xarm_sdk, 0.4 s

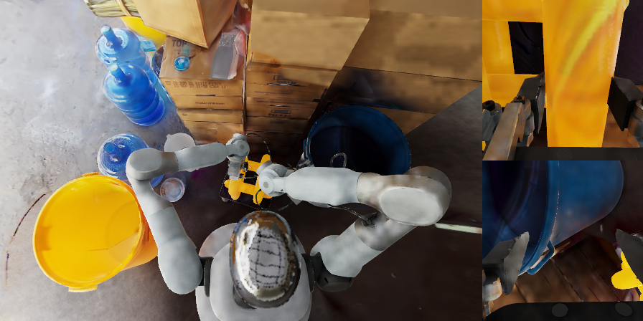R 326 -212 589, 26 -51 -82, -51 65 -57, 76. L 422 52 345, 0 -1 -100, 26 97 -1, 46. Camera 77 39 1565, 31 0 -95, -3 -100 -1
right.set_servo_cartesian([326.4, -212.5, 588.5, -145.2, -5.5, -145.5])
right.set_gripper_position(698)
left.set_servo_cartesian([421.9, 51.8, 345.0, -179.5, 0.4, 164.9])
left.set_gripper_position(423)

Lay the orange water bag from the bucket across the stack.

right.set_servo_cartesian([326.3, -212.4, 588.6, -145.3, -5.4, -145.6])
right.set_gripper_position(699)
left.set_servo_cartesian([421.8, 50.8, 319.8, -179.5, 0.3, 164.8])
left.set_gripper_position(0)
